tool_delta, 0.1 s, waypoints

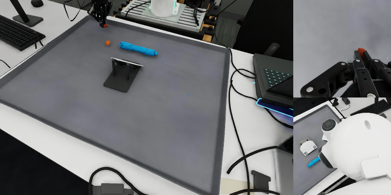R -204 358 666, -15 98 10, 55 -1 84, 10. Camera 418, 1 83 56, 100 -2 0

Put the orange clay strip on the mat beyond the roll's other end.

R454508485500499500491
